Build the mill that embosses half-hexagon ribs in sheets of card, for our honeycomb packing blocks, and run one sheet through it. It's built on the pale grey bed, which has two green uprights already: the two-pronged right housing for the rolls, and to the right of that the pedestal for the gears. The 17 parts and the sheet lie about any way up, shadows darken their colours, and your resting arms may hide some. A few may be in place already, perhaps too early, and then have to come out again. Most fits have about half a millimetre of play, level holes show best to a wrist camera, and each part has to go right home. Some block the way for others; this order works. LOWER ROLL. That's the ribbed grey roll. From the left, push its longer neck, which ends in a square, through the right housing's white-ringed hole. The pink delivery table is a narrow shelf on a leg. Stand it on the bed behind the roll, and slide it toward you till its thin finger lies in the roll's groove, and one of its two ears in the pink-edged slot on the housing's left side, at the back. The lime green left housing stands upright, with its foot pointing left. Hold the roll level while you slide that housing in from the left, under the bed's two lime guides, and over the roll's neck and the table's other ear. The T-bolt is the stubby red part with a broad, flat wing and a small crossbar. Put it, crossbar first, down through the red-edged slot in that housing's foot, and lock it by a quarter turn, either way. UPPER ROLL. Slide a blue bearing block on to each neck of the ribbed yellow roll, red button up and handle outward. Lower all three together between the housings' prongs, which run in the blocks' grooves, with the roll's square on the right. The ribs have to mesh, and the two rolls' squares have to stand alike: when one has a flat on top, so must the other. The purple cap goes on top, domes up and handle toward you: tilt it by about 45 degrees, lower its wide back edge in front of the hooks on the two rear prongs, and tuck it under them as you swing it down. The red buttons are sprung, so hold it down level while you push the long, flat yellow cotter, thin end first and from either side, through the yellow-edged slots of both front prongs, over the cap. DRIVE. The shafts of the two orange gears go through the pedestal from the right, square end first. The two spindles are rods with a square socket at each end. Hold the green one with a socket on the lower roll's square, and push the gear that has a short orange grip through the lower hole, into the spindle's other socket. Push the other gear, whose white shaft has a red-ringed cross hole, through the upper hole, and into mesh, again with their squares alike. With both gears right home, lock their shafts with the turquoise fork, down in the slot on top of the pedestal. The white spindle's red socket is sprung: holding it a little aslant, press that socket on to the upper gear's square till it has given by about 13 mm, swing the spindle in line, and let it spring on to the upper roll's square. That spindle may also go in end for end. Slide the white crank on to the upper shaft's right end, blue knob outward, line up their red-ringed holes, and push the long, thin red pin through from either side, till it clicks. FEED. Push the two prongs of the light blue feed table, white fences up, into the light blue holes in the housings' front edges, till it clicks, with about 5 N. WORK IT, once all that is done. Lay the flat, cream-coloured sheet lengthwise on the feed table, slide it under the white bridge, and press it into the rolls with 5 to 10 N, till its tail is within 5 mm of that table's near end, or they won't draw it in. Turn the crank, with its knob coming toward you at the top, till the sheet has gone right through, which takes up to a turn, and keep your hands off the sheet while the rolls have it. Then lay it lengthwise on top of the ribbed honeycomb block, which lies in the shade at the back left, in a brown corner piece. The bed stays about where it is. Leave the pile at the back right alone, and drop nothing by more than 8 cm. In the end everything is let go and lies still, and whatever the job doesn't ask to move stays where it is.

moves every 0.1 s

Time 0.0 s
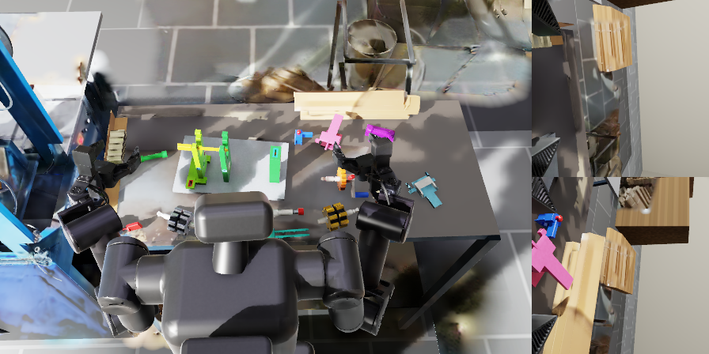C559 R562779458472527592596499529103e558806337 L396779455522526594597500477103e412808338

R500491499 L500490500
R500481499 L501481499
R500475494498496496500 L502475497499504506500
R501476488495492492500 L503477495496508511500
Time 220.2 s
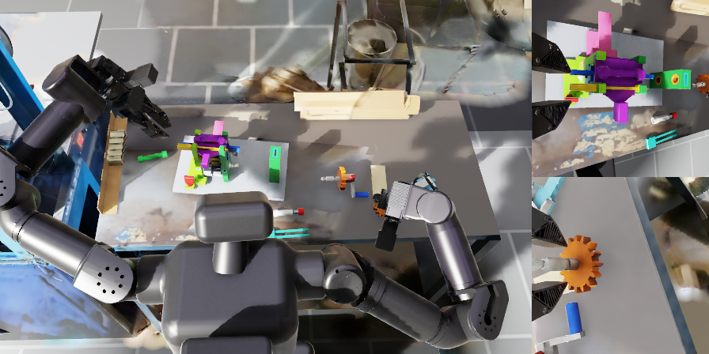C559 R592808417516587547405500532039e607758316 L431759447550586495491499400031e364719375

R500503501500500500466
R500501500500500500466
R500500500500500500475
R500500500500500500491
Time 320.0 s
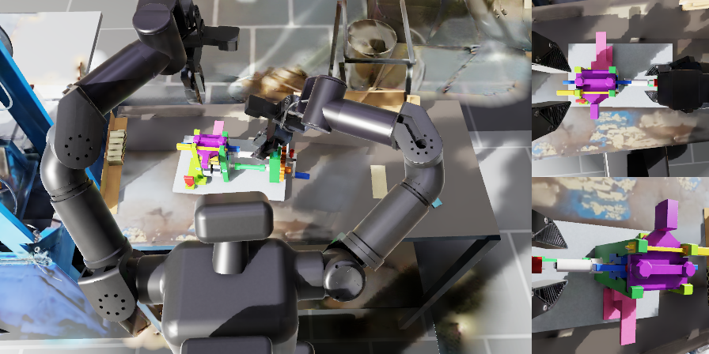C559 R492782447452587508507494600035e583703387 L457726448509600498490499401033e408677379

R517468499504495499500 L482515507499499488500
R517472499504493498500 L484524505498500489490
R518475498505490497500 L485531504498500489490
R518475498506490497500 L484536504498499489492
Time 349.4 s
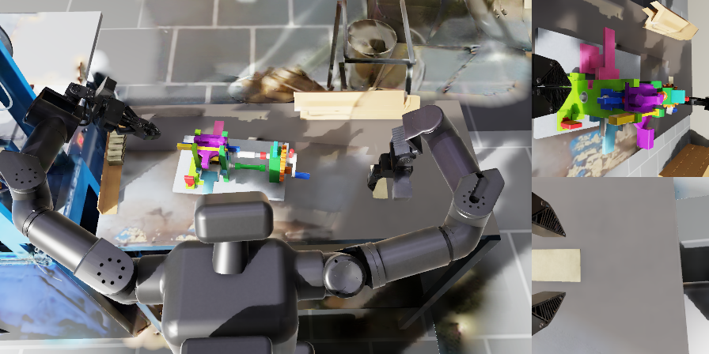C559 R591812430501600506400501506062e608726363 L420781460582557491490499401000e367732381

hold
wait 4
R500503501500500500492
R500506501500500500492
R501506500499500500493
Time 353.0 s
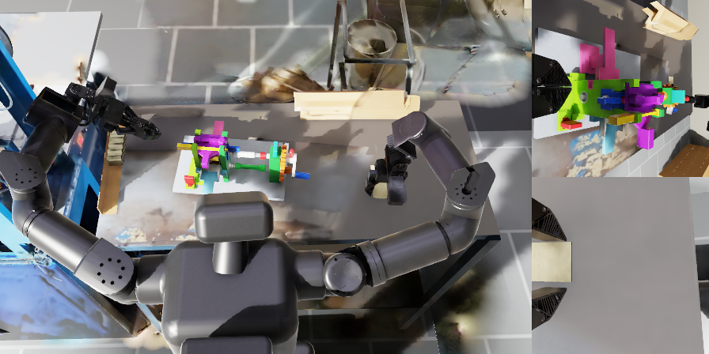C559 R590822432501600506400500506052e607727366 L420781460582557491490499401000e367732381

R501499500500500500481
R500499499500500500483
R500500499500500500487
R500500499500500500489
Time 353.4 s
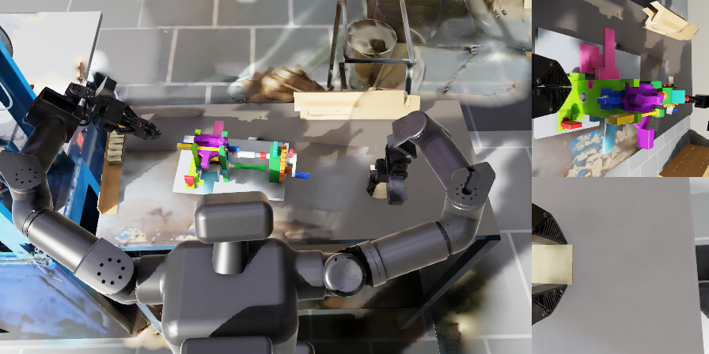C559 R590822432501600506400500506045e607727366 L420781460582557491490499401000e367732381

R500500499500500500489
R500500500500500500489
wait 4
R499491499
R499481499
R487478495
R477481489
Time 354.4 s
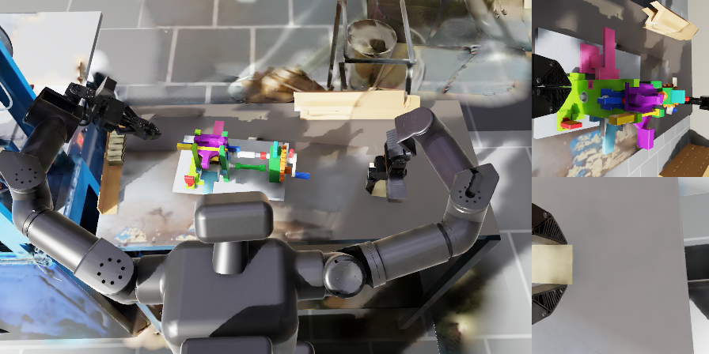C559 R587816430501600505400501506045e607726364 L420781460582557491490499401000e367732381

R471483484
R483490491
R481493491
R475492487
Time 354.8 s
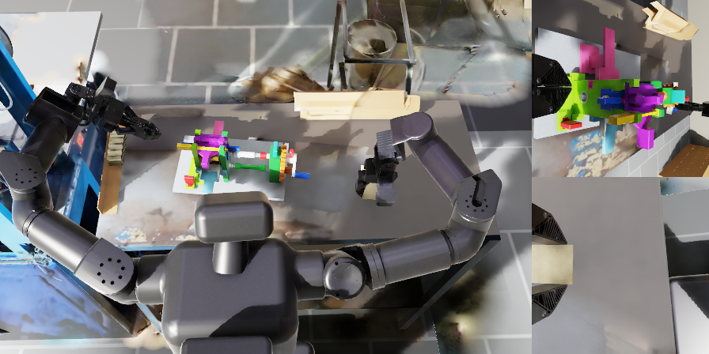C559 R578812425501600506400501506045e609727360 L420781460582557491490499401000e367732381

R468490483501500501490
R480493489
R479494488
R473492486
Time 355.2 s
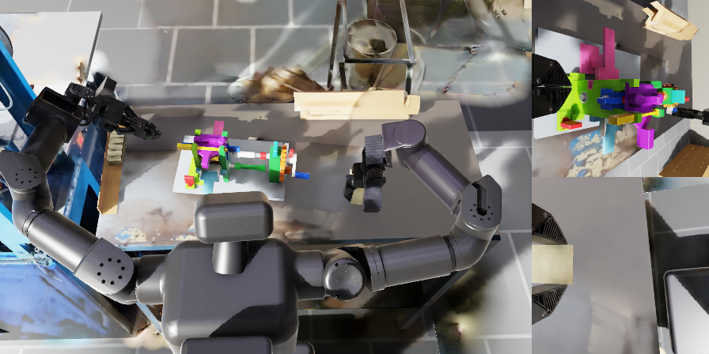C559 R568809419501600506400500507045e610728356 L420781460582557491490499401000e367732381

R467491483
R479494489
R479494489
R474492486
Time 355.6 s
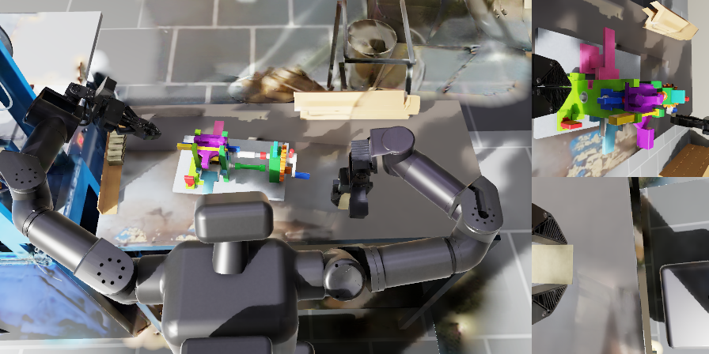C559 R558806414501600506400500507045e611728355 L420781460582557491490499401000e367732381

R468491482
R479494489501500500490
R479493489
R473491486
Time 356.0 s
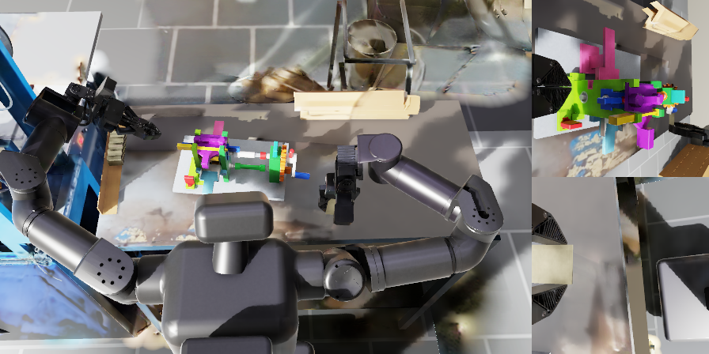C559 R548804408501600506400500508045e611727356 L420781460582557491490499401000e367732381

R468490483
R480494489
R479494489
R473492487
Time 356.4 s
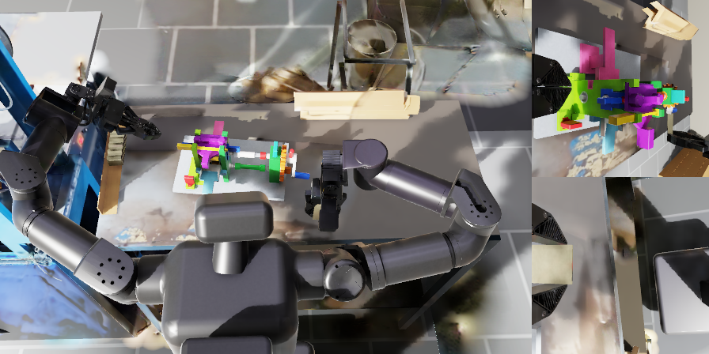C559 R538801403500600506400500508045e609725359 L420781460582557491490499401000e367732381

R467491484501499500490
R479494490
R478494492e489481516
R470493492e483475525
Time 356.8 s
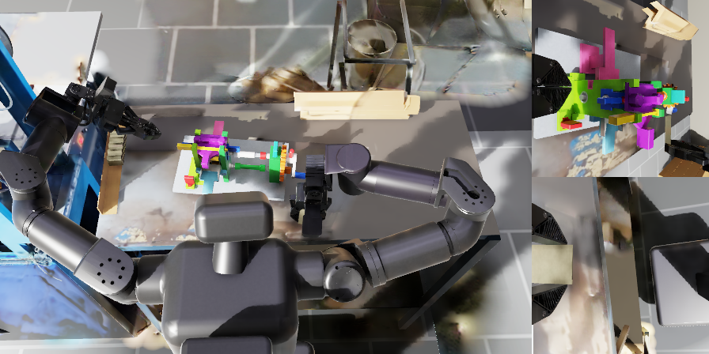C559 R527799398500600506400499509045e606719365 L420781460582557491490499401000e367732381

R466493491502499499490
R478496494
R477497496
R468497497
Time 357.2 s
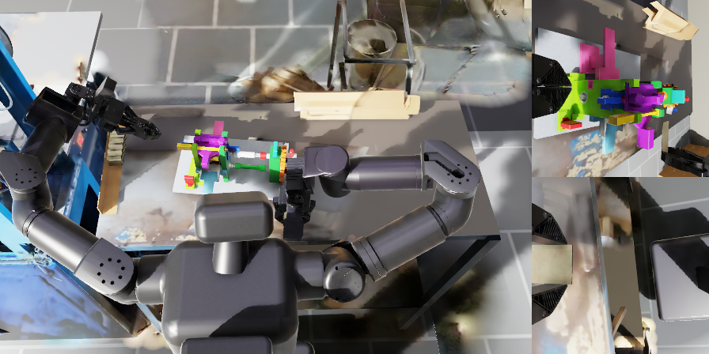C559 R516797396500600508400500509045e598711375 L420781460582557491490499401000e367732381

R463496497
R476498498
R476498501
R468499503500501500490
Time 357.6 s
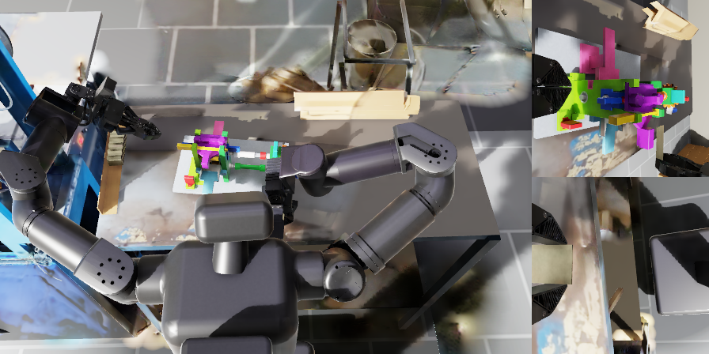C559 R505796396501600508400500509045e587705385 L420781460582557491490499401000e367732381

R462498504
R475499502
R475499502
R468499503
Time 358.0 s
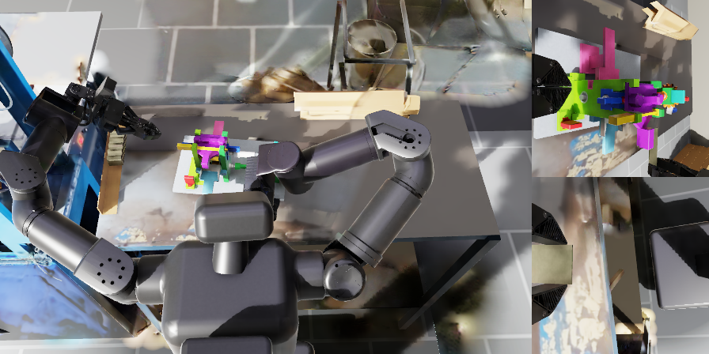C559 R494795397501600508400500509045e575702393 L420781460582557491490499401000e367732381

R461498504
R474499502
R474499502
R468499503
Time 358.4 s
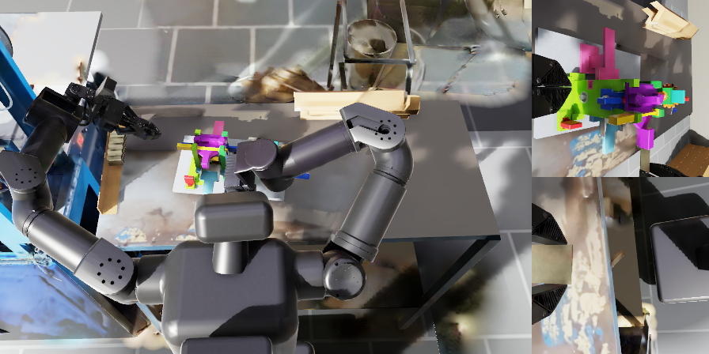C559 R482795398501600508400500509045e563701398 L420781460582557491490499401000e367732381

R461498503501500500490
R474499501e473498507
R474499501
R468499504
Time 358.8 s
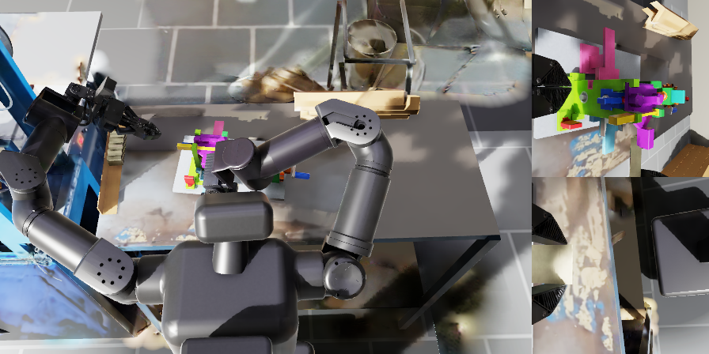C559 R470795400501600509400501509045e551701402 L420781460582557491490499401000e367732381

R466499503
R476499501
R481500502
R482502503
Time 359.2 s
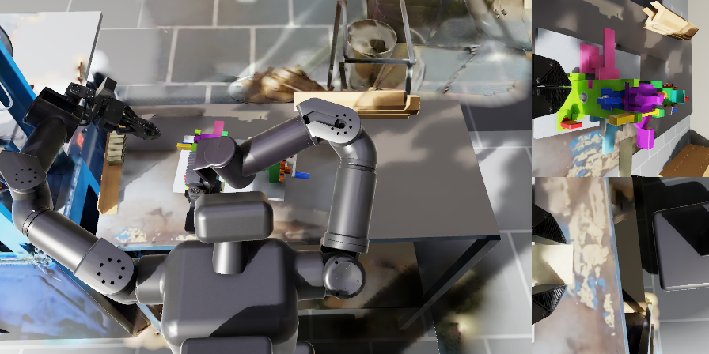C559 R461795401501600509400500510045e541702403 L420781460582557491490499401000e367732381

R484502502e487513506
R487501501e490514506
R488502500
R490501500
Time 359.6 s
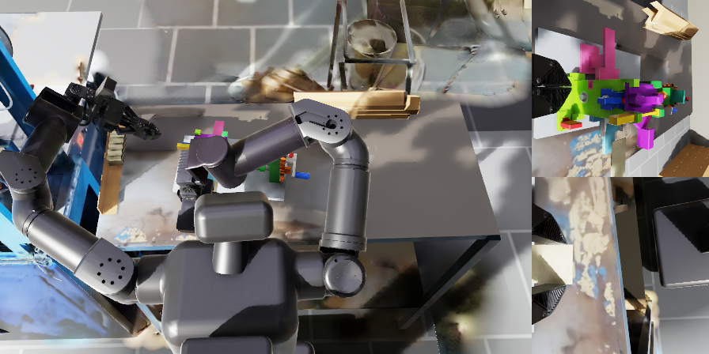C559 R456795402501600509400501509045e537706405 L420781460582557491490499401000e367732381

R494503502
R497505503
R498507503e500513505
R498506502e501514505
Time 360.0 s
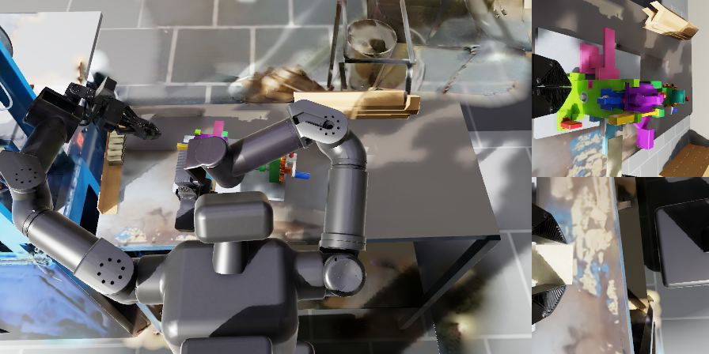C559 R455797403502600510400501509045e537708406 L420781460582557491490499401000e367732381

R498504499
R499500501
hold
hold
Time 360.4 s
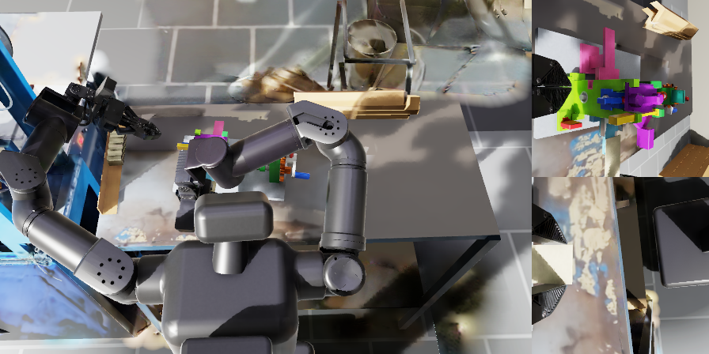C559 R455798404501600509400501509045e537710406 L420781460582557491490499401000e367732381

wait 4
R499500501
R499501503
R500502505
R501503506
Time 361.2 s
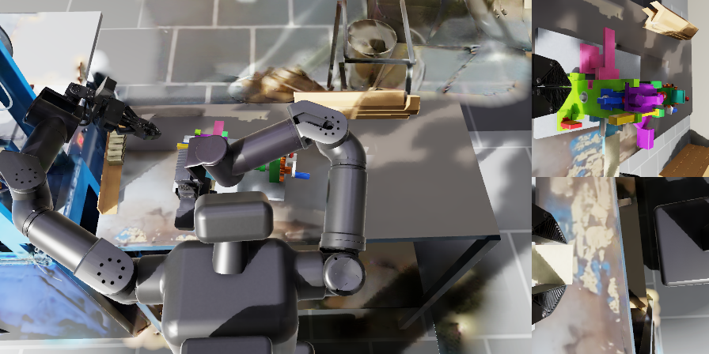C559 R455798405501600509400500509045e537711406 L420781460582557491490499401000e367732381

R501503506e502510503
R501503506e503512504
R500504505
R500503505
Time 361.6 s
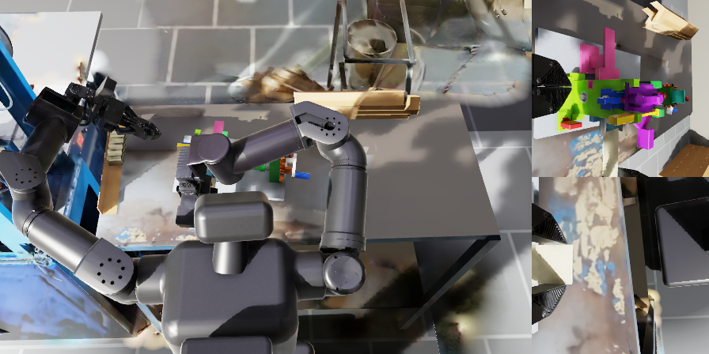C559 R455799407501600509400500509045e538713407 L420781460582557491490499401000e367732381

R501502506
R501502506
R501501506
R501501506e503510503
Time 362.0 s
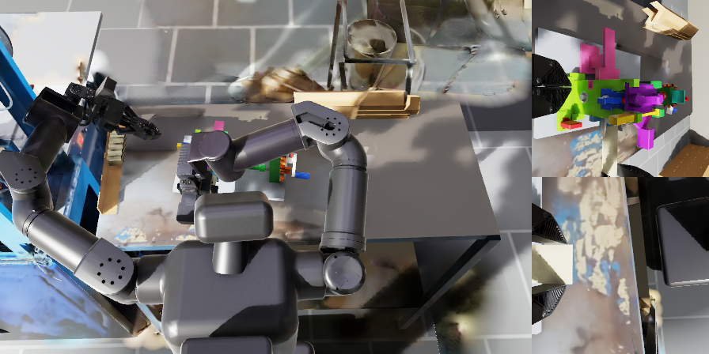C559 R455799410501600509400500509045e538714408 L420781460582557491490499401000e367732381

R501501507e504512503
R500501504
R500500505
R501500507
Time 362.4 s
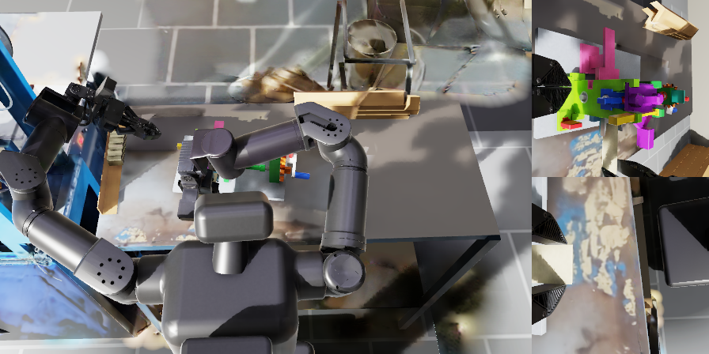C559 R455799412501600509400500509045e539717408 L420781460582557491490499401000e367732381

R501500507
R501500507
R501501507e502508502
R501501506e502509502
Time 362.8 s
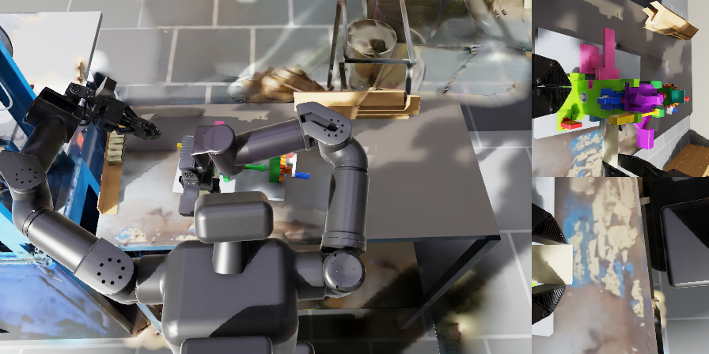C559 R456799415501600509400501509045e540718408 L420781460582557491490499401000e367732381

R500501504
R500500506
R501500507
R501500507
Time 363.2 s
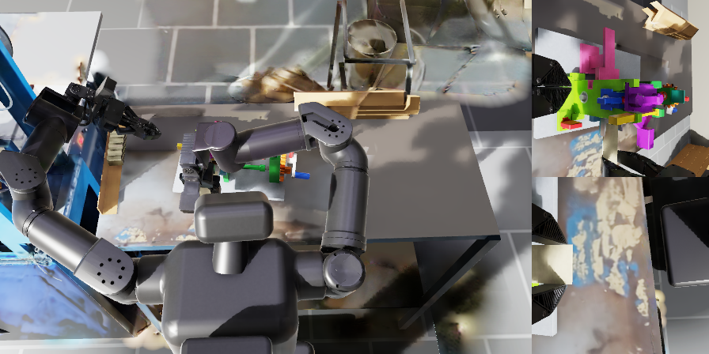C559 R456799417501600509400500509045e540720409 L420781460582557491490499401000e367732381

R501500507
R501501506
R501501506e501507501
R501501507e502507501
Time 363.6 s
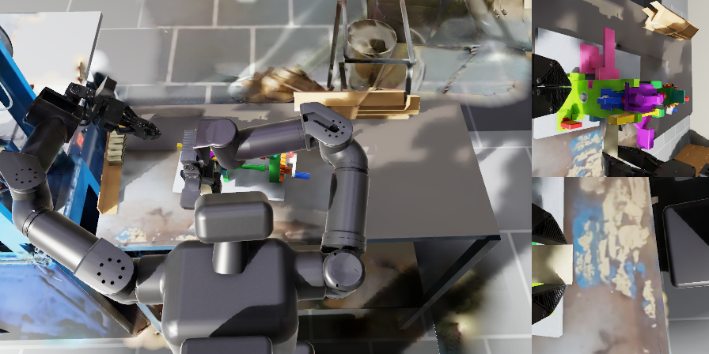C559 R456799420501600509400501509045e540721409 L420781460582557491490499401000e367732381

R500500505
R500500506
R501500507
R501500506
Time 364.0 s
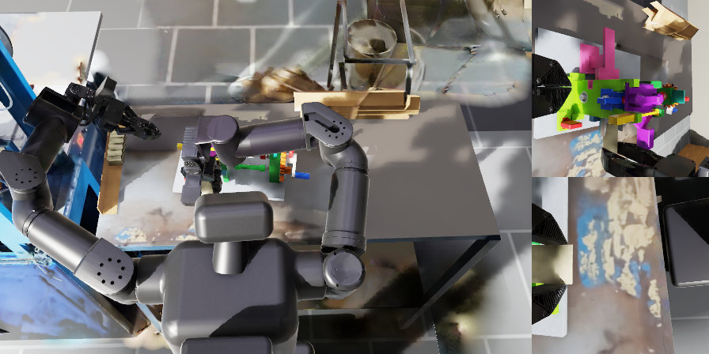C559 R456799422501600509400500509045e541722409 L420781460582557491490499401000e367732381

R501500507
R501500508
R501500507
R501501506
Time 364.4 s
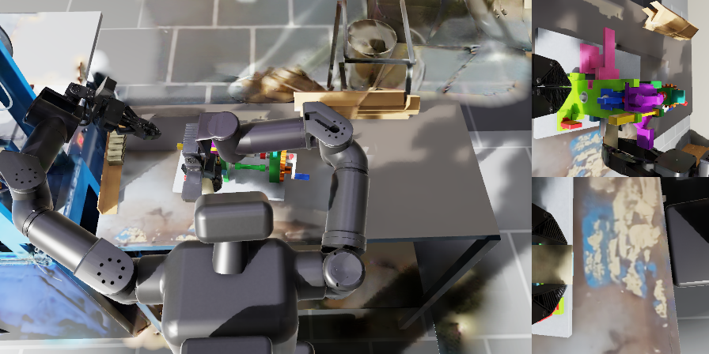C559 R457799424501600509400500509045e541722409 L420781460582557491490499401000e367732381

R501501506
R501500505
R500500504
R500500503
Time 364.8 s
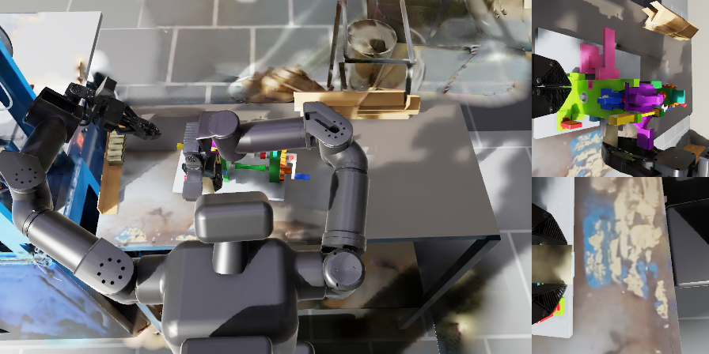C559 R457799425501600508400500509045e541722409 L420781460582557491490499401000e367732381

R500500503
R500500503
R500500503
R500500503
R500500503
R500499501
R500499500
R500499500500500500515
R500499500500500500515
R500499500500500500513
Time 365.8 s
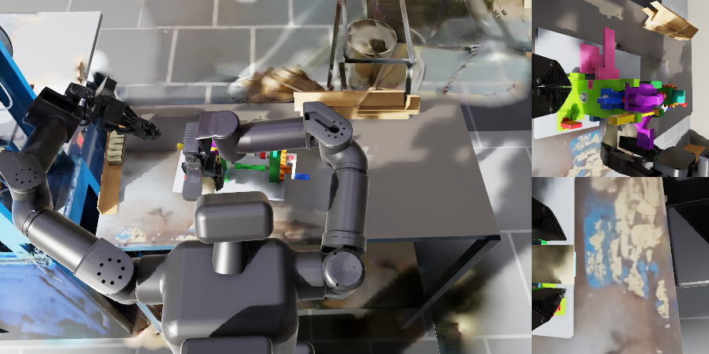C559 R457799425501600508400500509056e541722409 L420781460582557491490499401000e367732381

R500500500500500500505
hold
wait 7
R500490499
R500481498
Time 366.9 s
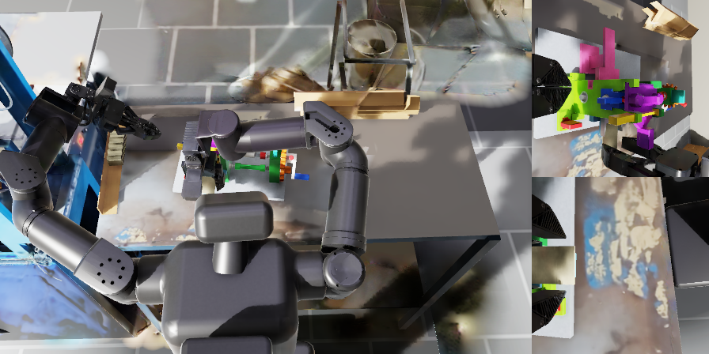C559 R457797425501600508400501509059e542721409 L420781460582557491490499401000e367732381

R508472493501503504500
R517470487501507508500
R526477484501510511500
R529485483502512512500
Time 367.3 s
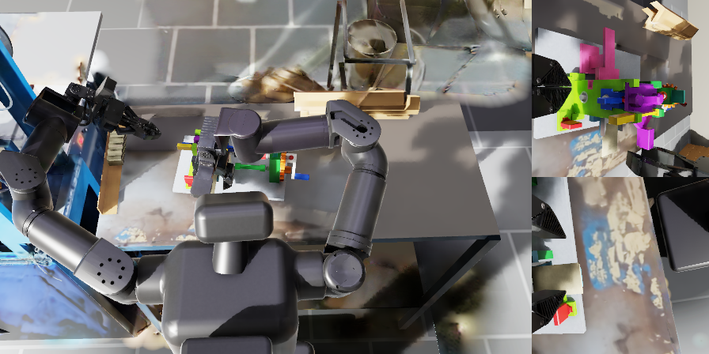C559 R464787420491599510403489521059e555718406 L420781460582557491490499401000e367732381

R520493488501508508500
R520495487501507508500
R526495484501510511500
R521498486500507508500
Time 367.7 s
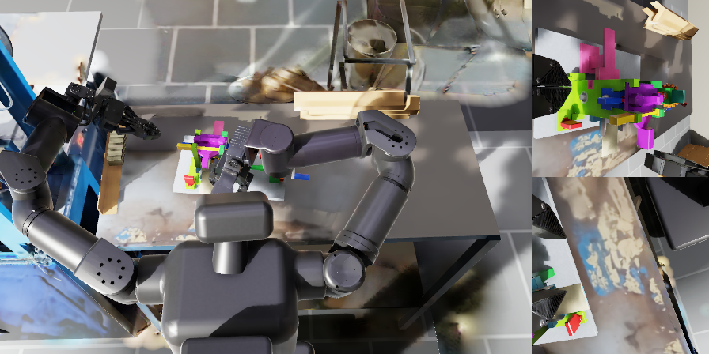C559 R473785415479597514409476533059e572719400 L420781460582557491490499401000e367732381

R521498486500508508496e534502481
R526497484501511511500e543504473
R522497489501508508500
R521497488501508508495
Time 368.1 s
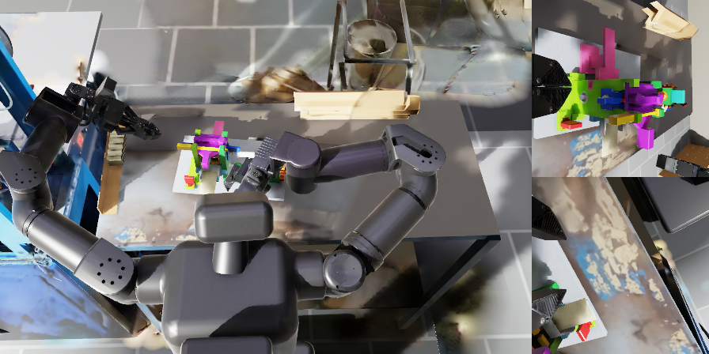C559 R482784410469593518417464544055e586721391 L420781460582557491490499401000e367732381

R527497487501511511500
R522499488500508508500
R523500492500508508500
R529500494501511511500
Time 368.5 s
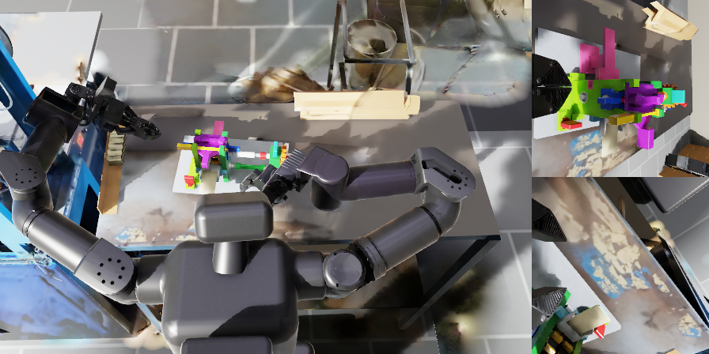C559 R491782407459588524430453553052e600725376 L420781460582557491490499401000e367732381

R524501495500508508500
R524503498500508508494
R530503502501511511494
R525504501499509508500
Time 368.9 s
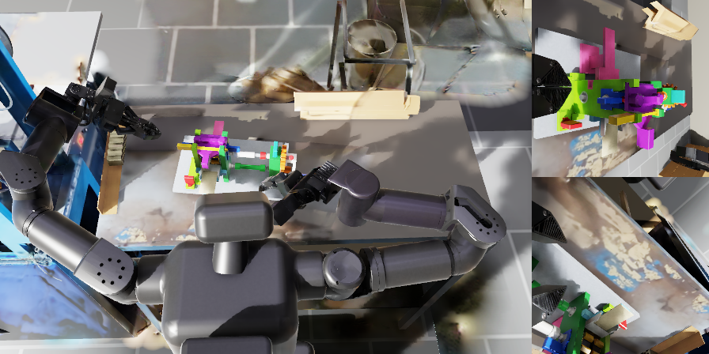C559 R502783407452582531444444561048e611731353 L420781460582557491490499401000e367732381

R524506504499510508500
R528506510500512511500
R524507507499509508500
R524508510499509508500
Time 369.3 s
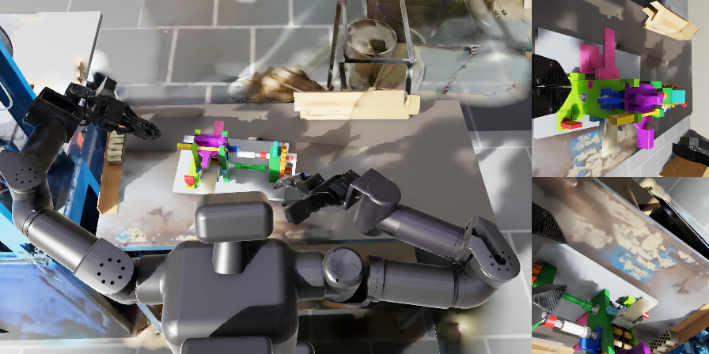C559 R511784411446575538460437566047e614733333 L420781460582557491490499401000e367732381

R527507514500511511500
R523508511499510507500
R523509511500510508500e495507472
R526507514501511511500e494508469
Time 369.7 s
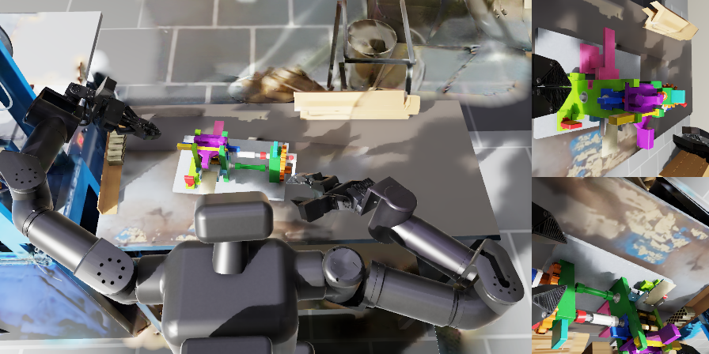C559 R520786416442567547478432570047e612735320 L420781460582557491490499401000e367732381

R523506512500509508500
R521507512500509508500
R522507513500509509500
R523509511499509508500
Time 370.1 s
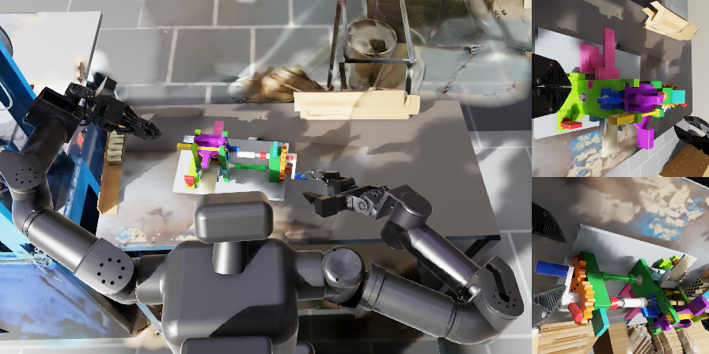C559 R529788421441559555496429571047e611736313 L420781460582557491490499401000e367732381

R515508510500506506500
R510509510500505504500
R509509509499504503500
R506507507499502503500
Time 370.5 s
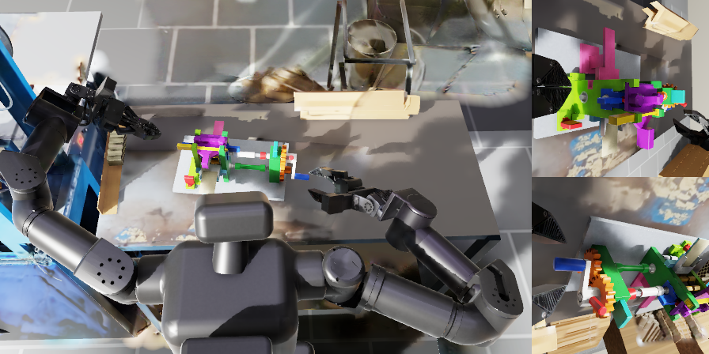C559 R533790426442555560505429570047e610737313 L420781460582557491490499401000e367732381

R505506506
R502504504500501501500
R499504503
R496505503
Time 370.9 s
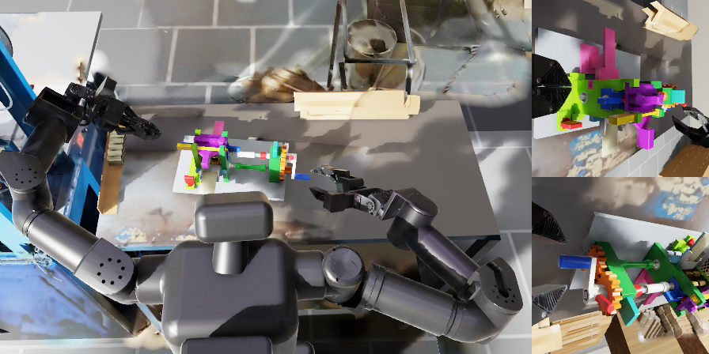C559 R534792428442554561507429570047e611737314 L420781460582557491490499401000e367732381

R495505503
R496505504
R497504502
R499502500
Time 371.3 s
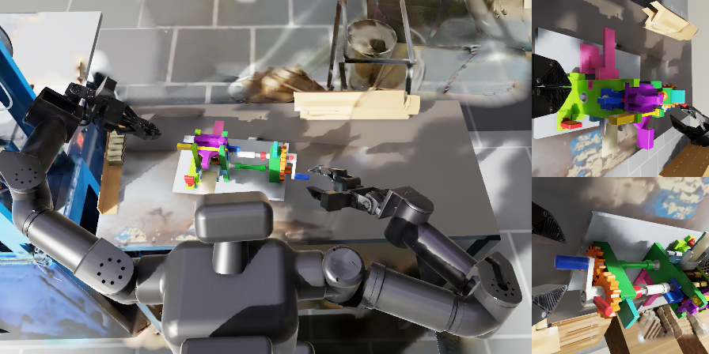C559 R533793429441554560507429570047e612737317 L420781460582557491490499401000e367732381

hold
hold
R497503502
R495506503
R492509505
